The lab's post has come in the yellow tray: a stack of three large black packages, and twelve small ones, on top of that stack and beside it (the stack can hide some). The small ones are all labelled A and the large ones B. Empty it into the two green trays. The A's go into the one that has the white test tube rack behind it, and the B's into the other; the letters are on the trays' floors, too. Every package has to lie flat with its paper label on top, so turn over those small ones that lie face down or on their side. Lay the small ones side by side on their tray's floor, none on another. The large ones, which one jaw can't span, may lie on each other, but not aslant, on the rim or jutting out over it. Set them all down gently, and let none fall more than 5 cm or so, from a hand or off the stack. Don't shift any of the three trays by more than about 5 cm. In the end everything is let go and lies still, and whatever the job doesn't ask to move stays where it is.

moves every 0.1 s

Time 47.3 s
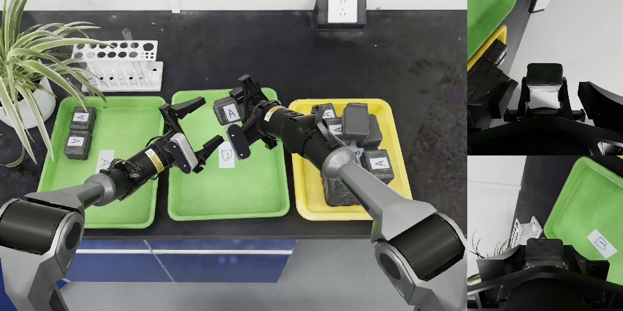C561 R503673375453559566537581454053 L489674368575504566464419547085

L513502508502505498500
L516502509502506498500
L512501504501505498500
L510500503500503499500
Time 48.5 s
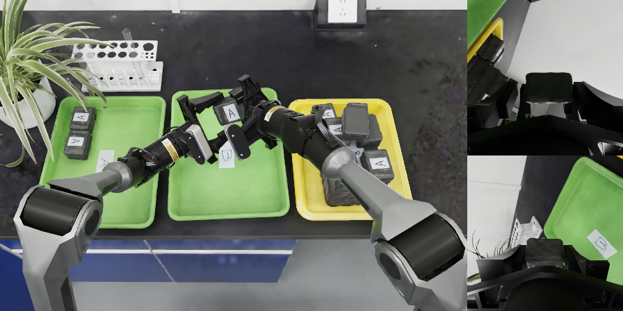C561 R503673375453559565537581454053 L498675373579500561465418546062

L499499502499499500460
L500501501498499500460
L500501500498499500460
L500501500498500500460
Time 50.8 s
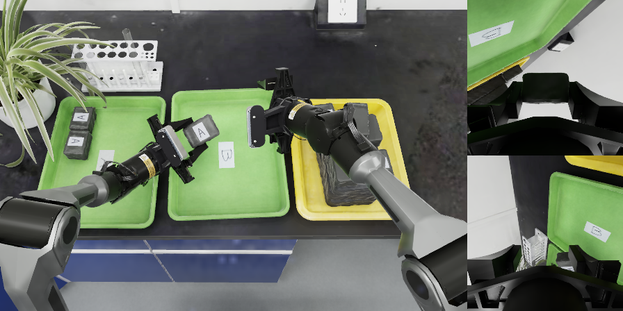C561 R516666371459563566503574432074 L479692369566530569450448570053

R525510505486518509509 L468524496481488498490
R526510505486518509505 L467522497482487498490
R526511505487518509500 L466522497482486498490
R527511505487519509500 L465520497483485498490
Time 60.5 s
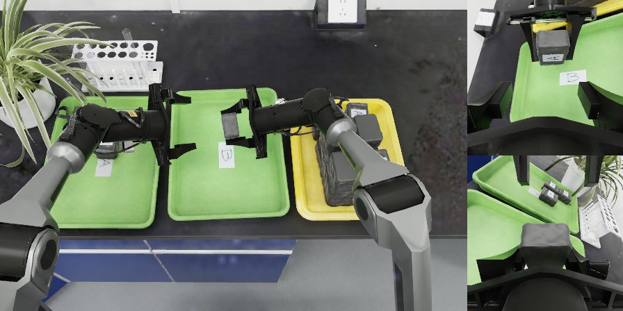C561 R495692372416553513484453587053 L478675365567560543512549413084

R482474484493496514490 L524484485494507487500
R482474484493496514490 L524485485495507488500
R483473484493496514490 L524486485494507488500
R484472484495496513490 L522487485495507489500
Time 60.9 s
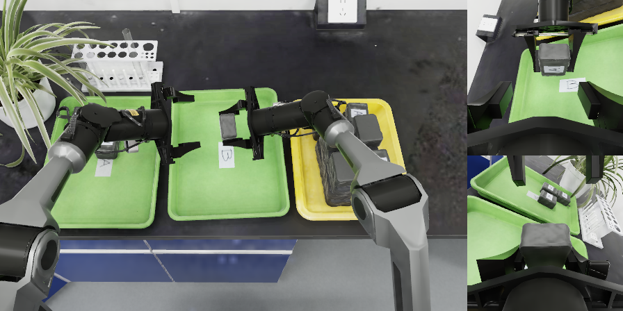C561 R494693372414550512487456589053 L480673365570558543514547413084

R486472484496495512490 L519489485495507490500
R486471485497495511490 L518490486495507491500
R486471485497495511490 L517491486495507492500
R487471485497495511490 L517491486496507492500
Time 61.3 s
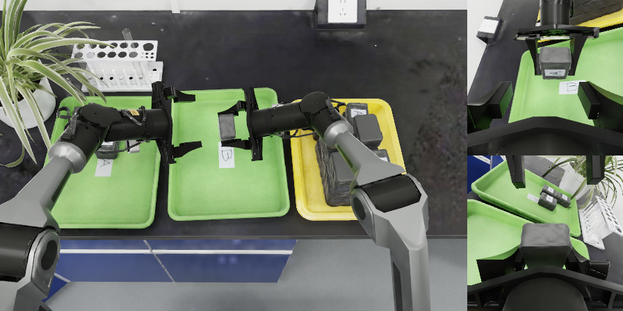C561 R493692371413548511488457590053 L481673365571557542514547413084

R488473487498495510490 L517491486495507492500
R492477491499496507490 L515493487496507493500
R495483495500498505490 L511495489497505495500
R498488499501499503490 L507499492497503497500
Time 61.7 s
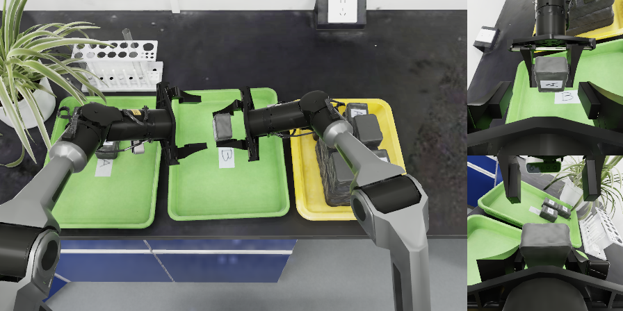C561 R490687368410543507487459590053 L484670362576554538513544411084

R499493500 L504501495498502499500
R500497501 L501501497
hold
hold
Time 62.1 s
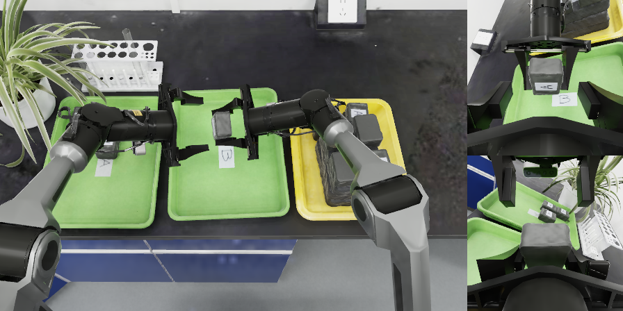C561 R490686369409542507488458590053 L485670361577553536512543410084

hold
hold
hold
L507506504500500499500
L513510506
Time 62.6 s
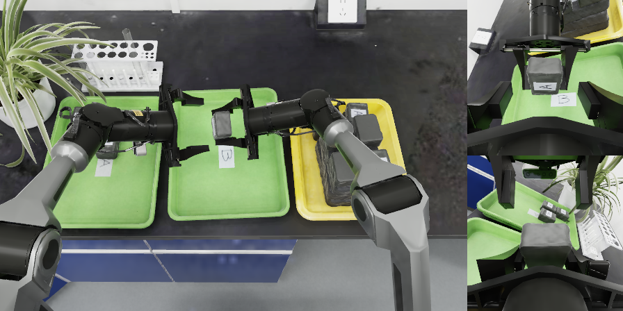C561 R490686369409542507488458590053 L486672361577554535512541410084

L517511508501501499500
L514507508
L511504508
L509502507
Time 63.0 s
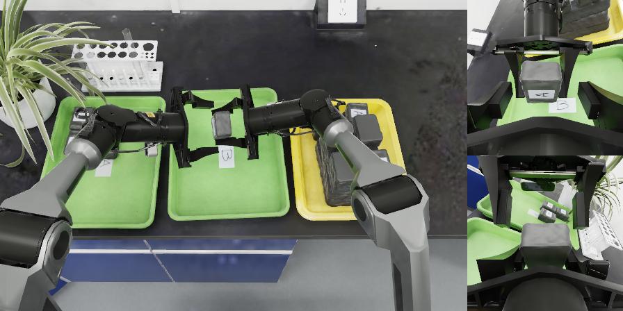C561 R490686369409542507488458590053 L491676363577553534512541409084

L509501507
L508501506
L507500505
L506500505
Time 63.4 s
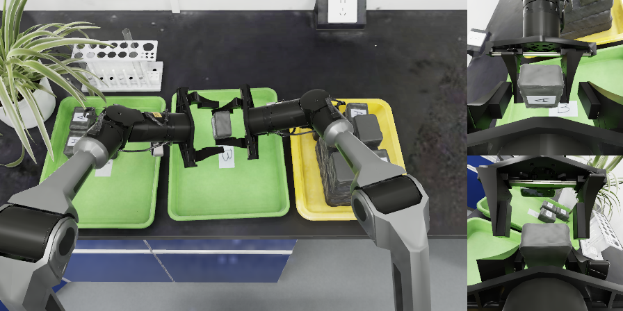C561 R490686369409542507488458590053 L493677364577553534512541409084

L506499505
L505498504503499499460
L503496503503499499460
L501496503503500500460
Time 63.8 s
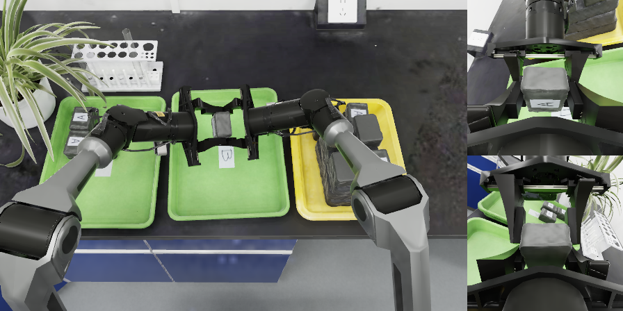C561 R490686368409542507487458590053 L494678365577552535513542410053

L501498500501501500460
L501498500501501500460
L501498500501500500460
L500498499
L500498499
L500498499
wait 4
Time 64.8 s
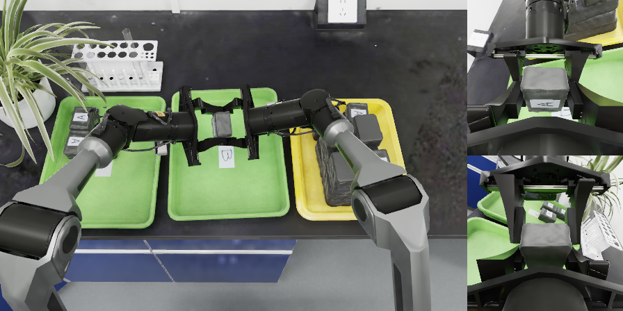C561 R490686368409542507487457590053 L494678365578552535513542410053

R500500500500501500520
R500500500500501500520
R500501500499501500517
hold
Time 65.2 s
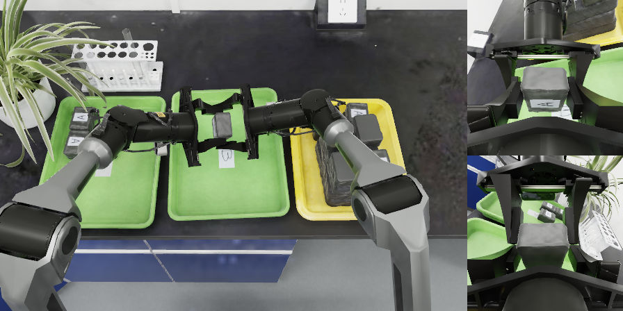C561 R490685369409541507488458590071 L495677365578552535512542410053

R509498499 L492496498501500501490
R518494498 L485493495
R529489495504499496500 L473501495505502508490
R537487492508497493500 L465511496509504515490
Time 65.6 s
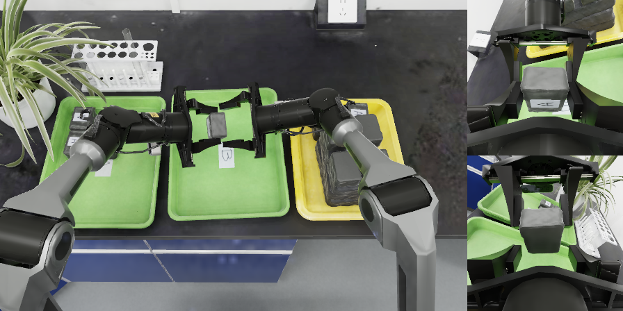C561 R496683369410543510489457590072 L490676363576554537510546412053

R537490487513494489500 L461520498511506520490
R534495484516493485500 L461524499512506521490
R530500482517492483500 L460525500512506522490
R529502483517492482500 L460524501512506522490
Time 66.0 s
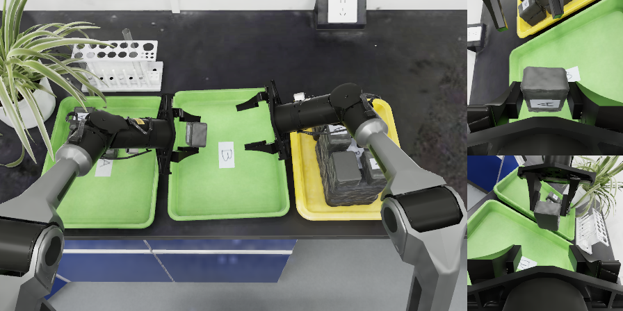C561 R506678364416553511476445580072 L479682362567564538492557418053

R530504486517492481514 L459523501512507523490
R533506489518493481514 L459523501512507523490
R534507490518494480507 L458523501512508523490
R535507491518494480500 L458523501511508524490
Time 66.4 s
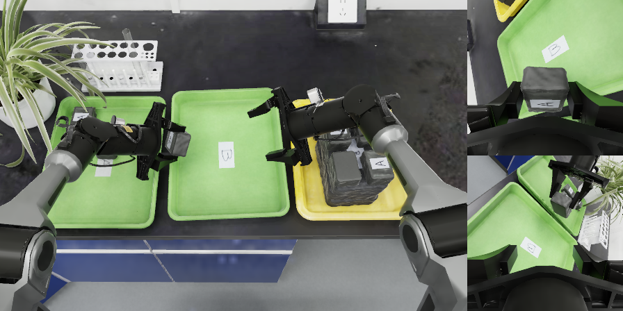C561 R515676357425565514459438566085 L469688360556573540470562428053

R535507493518494480500 L457522501511508524490
R537508494518493479500 L457521501510509524490
R538508495518493479500 L457520500510510524490
R539508495518493478500 L457519500510511525490
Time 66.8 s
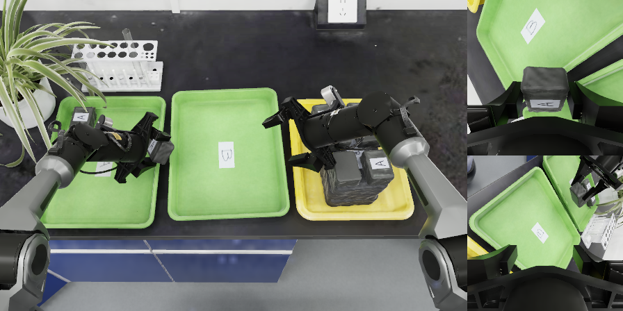C561 R525673352437575521441436550085 L458693358545579541449561439053

R540508496517493478500 L456517499510511525490
R540508497517493478500 L456516500509511525490
R541508498517493478500 L456516500509512525490
R542508499517493477500 L456515500509513526490
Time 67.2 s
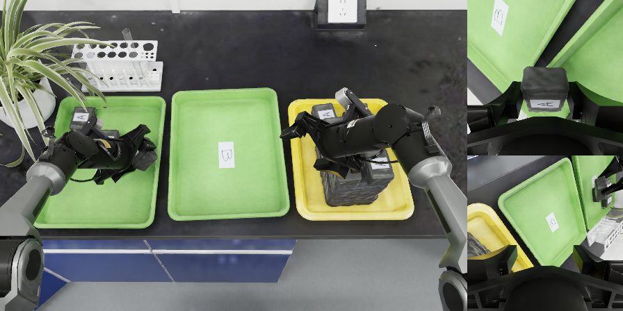C561 R535671346449581528425442533085 L448697356533584543429552453053

R542508500517493476500 L456514499508513526490
R543507501517493476500 L456513499508514526490
R543506501517493476500 L457512499507514525490
R543505502517492475500 L458511499507515525490
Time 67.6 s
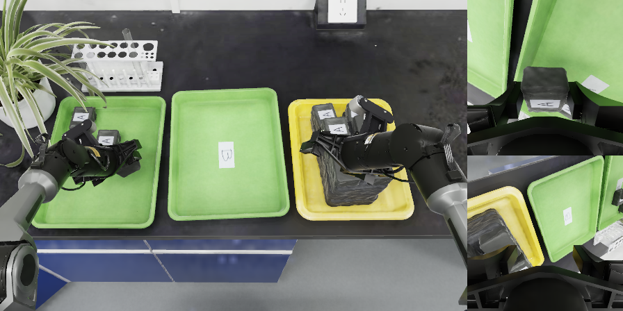C561 R545669341461585536414453519085 L439699353523587543414539466053

R543505503516492475500 L459510499507515525490
R543505503516492474500 L459509500507516526490
R544506504516492474500 L459509499506516526490
R543507505516492473500 L459509499506516526490
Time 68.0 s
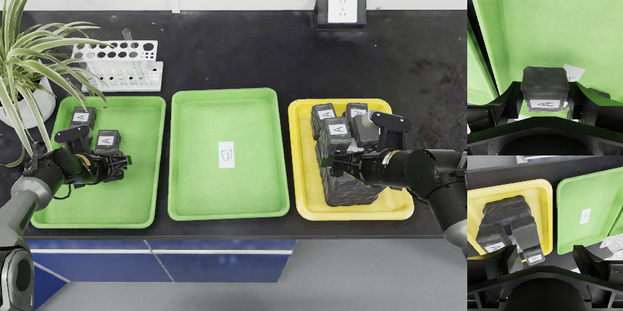C561 R557668335477586546404473502085 L428702350511589544403519486053

R540511506514492474500 L463518499505514523490
R536514508513493476500 L467525500504512519490
R530521511511494480500 L476529506503508514490
R523525514509495484500 L483532511503505510490
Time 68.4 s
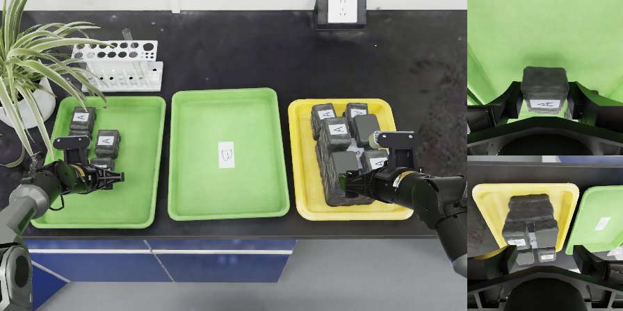C561 R565671331488584553401490494085 L422708348504589545400505497053

R516520517507496488500 L487526518504503507490
R512512519506497490500 L489519522505502506490
R510506520505498492500 L490511528504502506490
R509505520505498492500 L490506534504501506490
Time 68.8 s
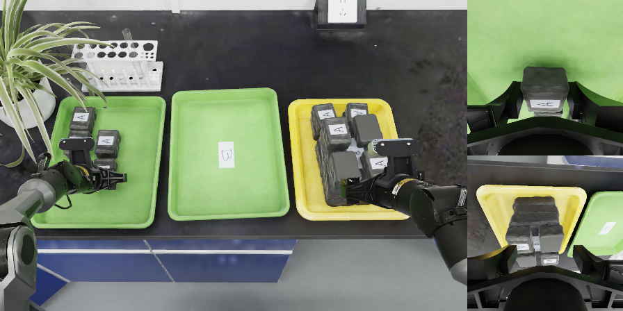C561 R566674330490583554401493492085 L421714352503589545400505498053

R509505519504498492500 L491502539504502506490
R509505519504498493500 L492502538504502505490
R507505517504499494500 L493503528503502505490
R505503513503499496500 L493502525503502505490
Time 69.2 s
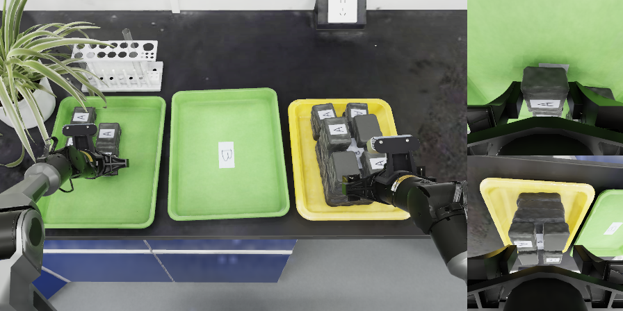C561 R568675334493582556400498490085 L421714360503589545400504497053

R503501509502499497500 L493502524503502505490
R501501504 L492501526504503505490
L492500522504502505490
R500498501 L493500519504503505490
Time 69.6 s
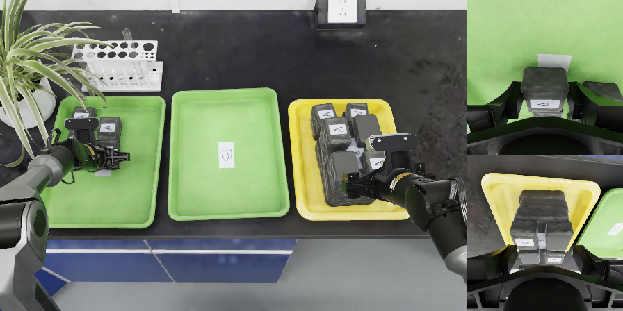C561 R569676335494582557401500490085 L421715365503589545400504498053

L493500518504502505490
L493501519504502505490
L493500520504502505490
L492501519504502506490
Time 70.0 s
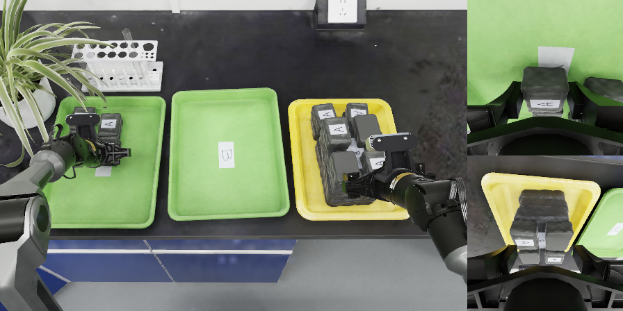C561 R569676335494582557401500490085 L421715368503589545400505497053

L492502517504503506490
L492502514504503505490
L493502512504502505490
L493501510504502505490
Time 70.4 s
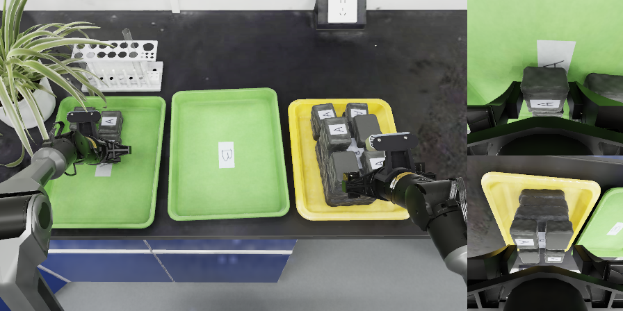C561 R569675335494582557401500490085 L421715369503589545400504498053

L493501509504502505490
L493502509504502505490
L492502509504502505490
L493501508503502504490
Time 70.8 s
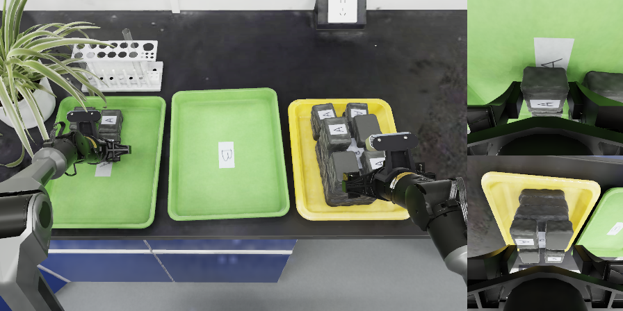C561 R569675335494582557401500490085 L420716370501588547400502499053

L495501506502501503490
L497500503
L498500501
hold
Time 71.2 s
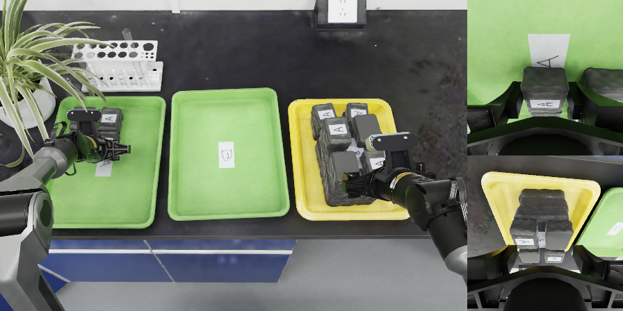C561 R569675335494582557401500490085 L419716371500588548400500500053

hold
R495502497 L499499501500500500514
R490505494 L499499500500500500510
R487509492 L500499500500500500508
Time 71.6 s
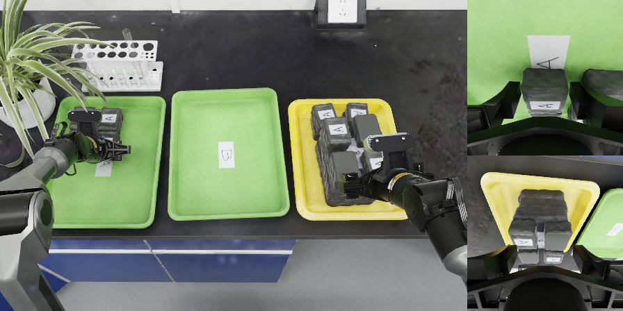C561 R568676335495582557401501490085 L419716371500588548400500500062

R485513491 L500498501
R489519493 L500488500
R493525496500500501500 L500478499
R496530499 L500466497
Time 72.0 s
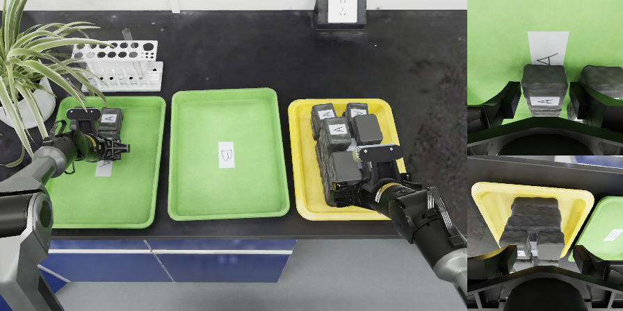C561 R564682333494582557401500490085 L419714371500588548400500500062

R497533500 L500457496
R498531502 L500468496
R498526503 L501482497
R498514507 L501493497
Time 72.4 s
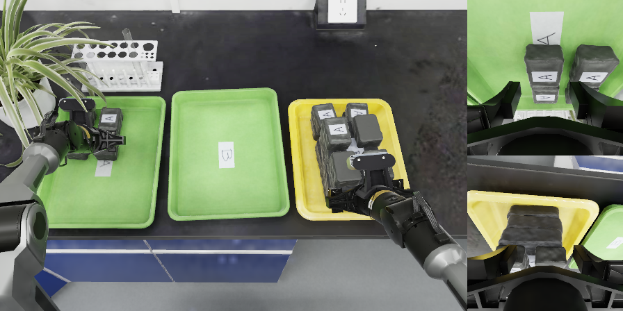C561 R564690334494582557401500489085 L419705371500588548400499500062

R498505511501500501500 L500496498
R498501515 L500496499
R499499519 L500496499
R498499520 L501496499
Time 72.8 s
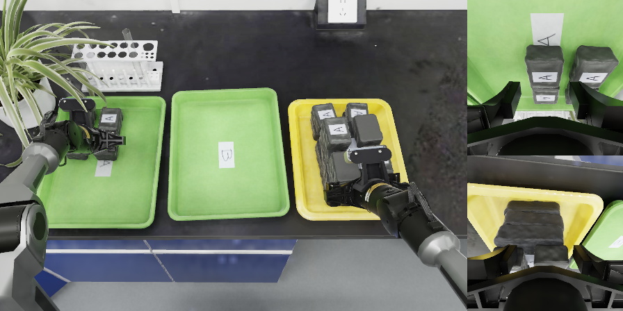C561 R564691338494582556401500489085 L419705371500588548400500500062

R498499519 L500497500
R498499514
R499499511
R495499506501500501489
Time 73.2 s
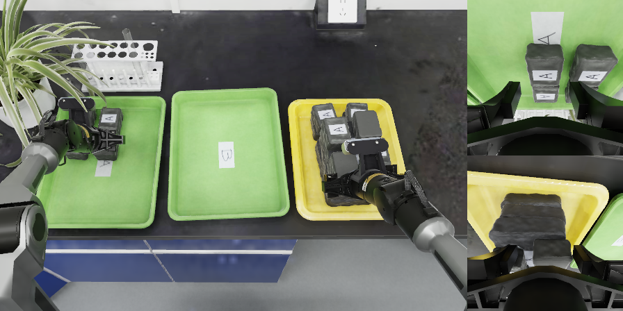C561 R563692342494583556401500489083 L419704371500588548400500500062

R490499503501500501489
R490499500501500501460
R491498499501500501460
R494498498502500500460
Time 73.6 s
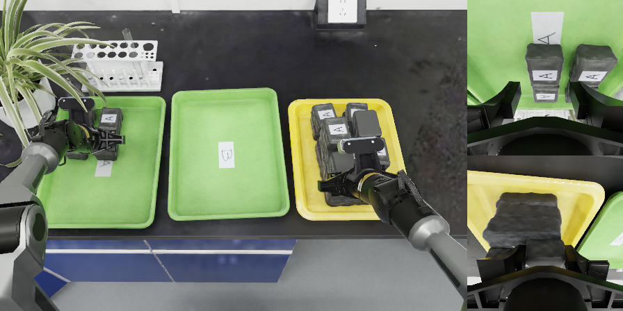C561 R561692342494583556401500489053 L419704371500588548400500500062

R496498498501500500460
R497489497501500501460
R498482496501500501460
R499480496
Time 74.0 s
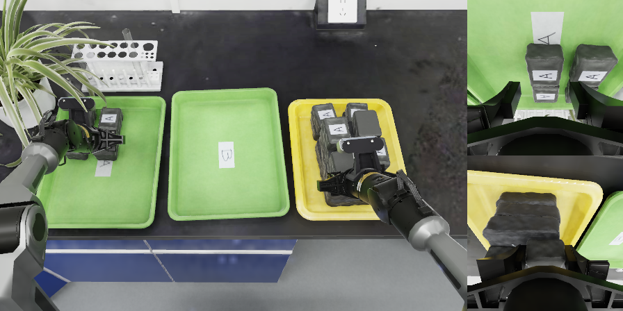C561 R561690342494583556401500490053 L419704371500588548400500500062

R499478496
R498481496
R499483496
R499484496
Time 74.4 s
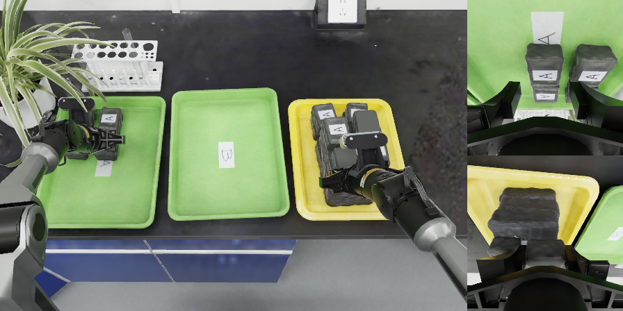C561 R561686342494583556401500490053 L419704371500588548400500500062

R498484496
R498485496
R498485497
R498488497
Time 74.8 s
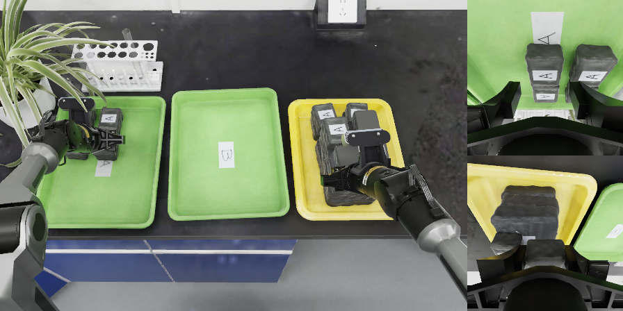C561 R561683341494583556401500490053 L419704371500588548400500500062

R498490497
R498492497
R498493498
R498493498
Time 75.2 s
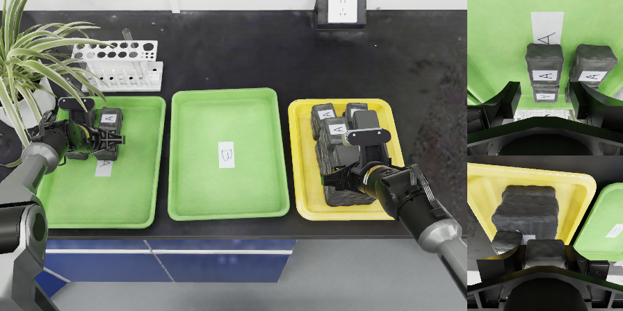C561 R561682341494583556401500490053 L419704371500588548400500500062

R498494498
R498495498
R498497499
hold
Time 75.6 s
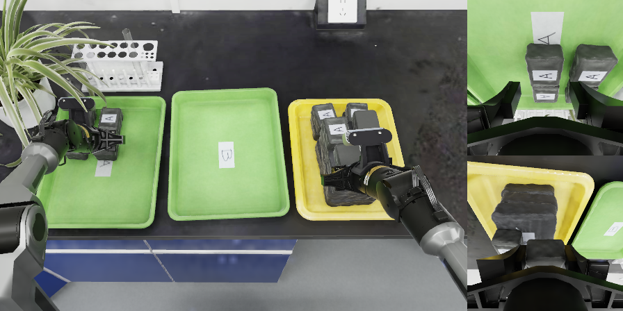C561 R561681341494582557401500489053 L419704371500588548400500500062

hold
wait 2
R499491501500502502490
R497482502499503504490
R491480504497507509490 L511502500499496494500
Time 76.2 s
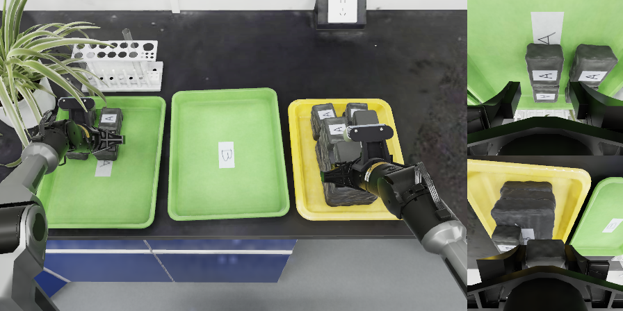C561 R560677341493582557400497491053 L419704371500588548400500500062

R487483505495510513490 L522503501497492487500
R484491505493513517490 L531504501495488482500
R482499506491513518490 L538505501494487479500
R481506506490514518490 L541506500492486478500
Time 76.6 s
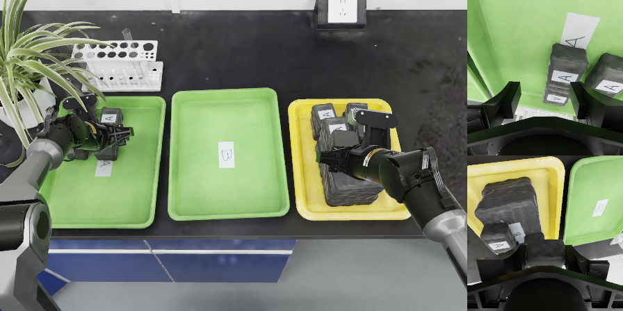C561 R555672343486583555402482503053 L426704372508588546402514489062

R480507507490514518490 L542505499492486478500
R480508508490514518490 L543504499491487478500
R479507508490514519490 L544503498490488477500
R479507507490514519490 L546502497489488477523
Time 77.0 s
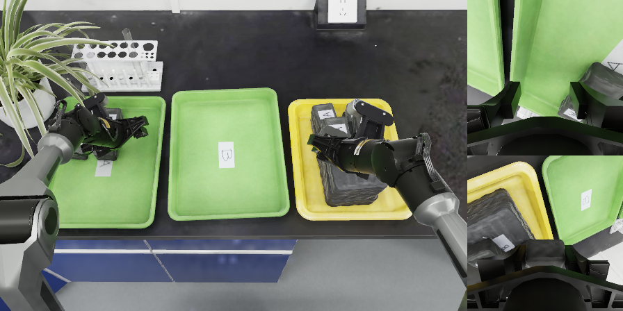C561 R548673346478584549410463523053 L440704372523588541411536471067

R479507507490514518490 L547500496489488477523
R479506507489514518490 L548499495488489477513
R478505507489514518490 L549497494487490477500
R478505506488514518490 L549495493486490476500
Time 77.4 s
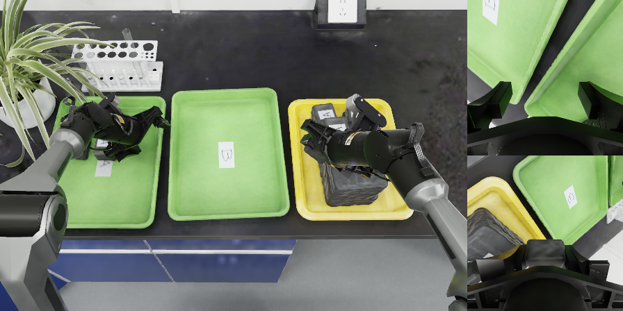C561 R542674349470584546423450540053 L453703373537586536426551456085

R478504506488514519490 L550494492486491476500
R478504506488514519490 L551491491485491476500
R478503506487513519490 L552489490484492476500
R478502506487513518490 L553487489483493475500
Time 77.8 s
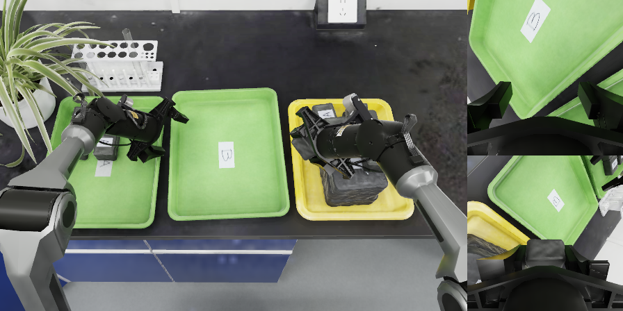C561 R535675352461582542441443557053 L466700372551580531444559442085

R478501506487513518490 L553485488483494475500
R478500505486513518490 L553483486482495475500
R477500504486513519490 L553480485482496475500
R476499504485513519490 L553477484481496474500
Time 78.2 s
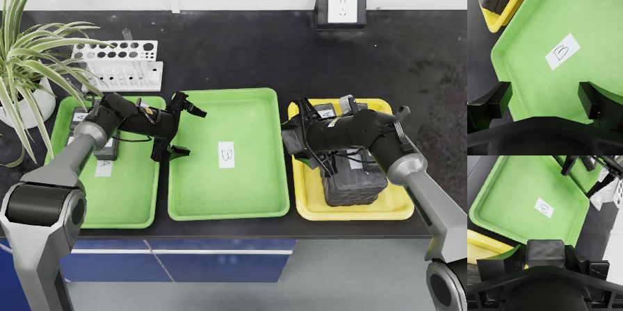C561 R530676356453580538461443572053 L480695372565572526462560430085

R476498504485512519490 L552475483481497474500
R476497504485512519490 L551473482480498474500
R477496503485511519490 L549471482480499474500
R483495500489508514490 L538477484484501480500
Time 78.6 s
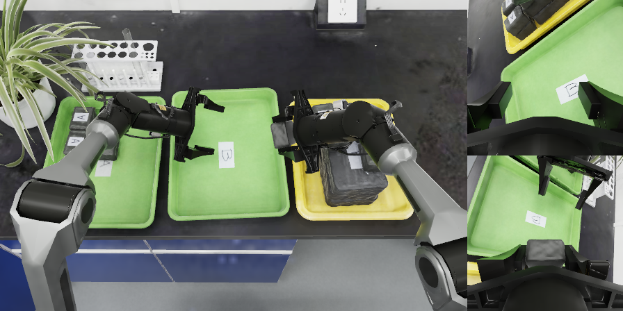C561 R524677359445576536482448584053 L492690370577561520479554419085

R484495498490506513490 L534477483485502481500
R485494498490506512490 L532477483486502482500
R484494498490505512490 L531476483486503482500
R486494497491504511490 L528478483488503484500
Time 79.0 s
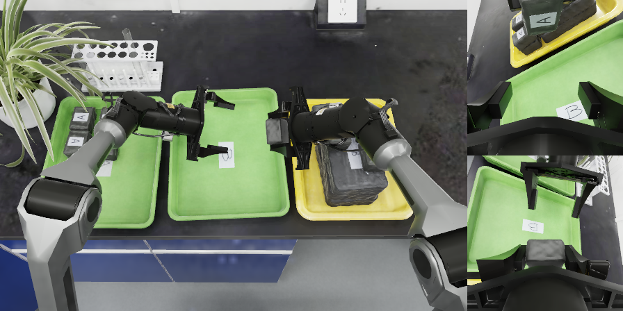C561 R520677361442573535494453588053 L499686369583554517486548414085

R487493496492503510490 L525480483488504484500
R488493495492503510490 L523481484489504485500
R488492495493502509490 L522482484489504485500
R489492495493502509490 L521482484490504486500
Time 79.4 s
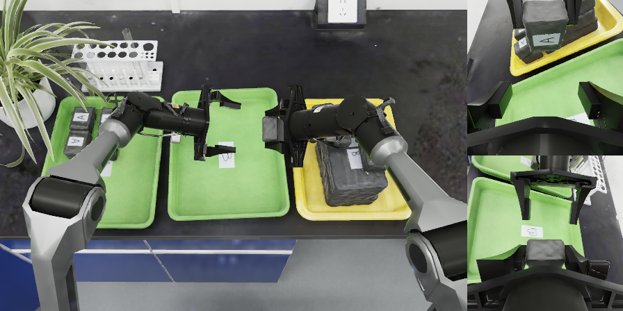C561 R519677362439572534501458591053 L503685368586549514490544411085

R489492494493502509490 L521482484491504486500
R489492494493502509490 L520481483491504486500
R489492494494501508490 L520481483491505486500
R490492493495500507490 L517482484491505488500
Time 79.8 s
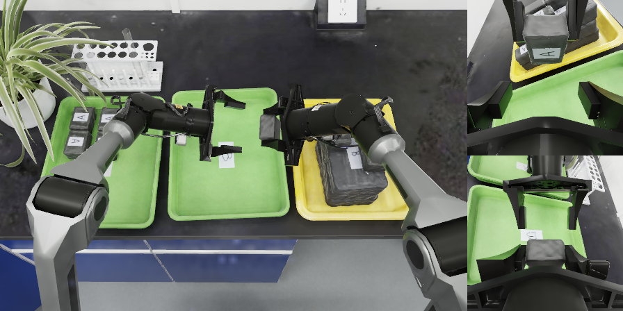C561 R517677363437570534506461592053 L505684368588545513493541409085

R492492492496499506490 L514484485493505489500
R493492491497499505490 L512483485494505490500
R493491491497499505490 L511483485495505490500
R494492491497498505490 L511484485495505491500
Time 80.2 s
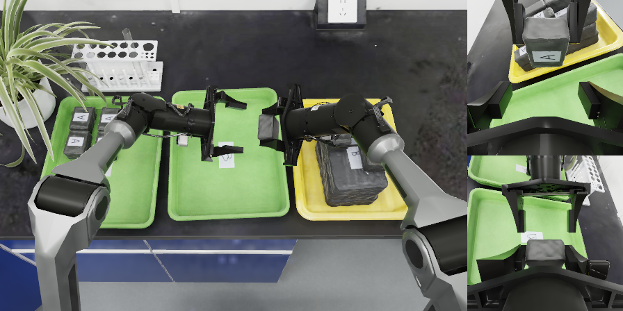C561 R516677363436570533507463593053 L506684367589544512493539408085

R495493492497498504490 L511484485495505491500
R497494495 L509486487495504492500
R499495497 L506490490496503494500
R500495499 L503494493498502496500
